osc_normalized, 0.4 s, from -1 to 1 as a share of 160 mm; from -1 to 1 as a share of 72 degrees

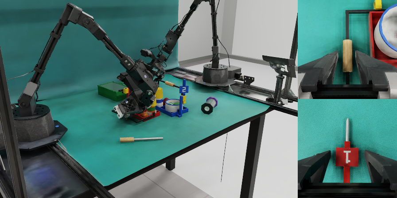R 238 -210 19, 14 55 -82, 97 -23 1, 53. L -35 129 19, 72 6 -69, 7 -100 -1, 26. Camera -876 703 463, 72 -60 -35, -64 -77 0

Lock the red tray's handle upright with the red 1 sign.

[0.006, 0.003, 0.011, 0.000, -0.003, 0.003, -0.65, 0.008, 0.003, 0.001, 0.004, -0.001, 0.000, 0.24]
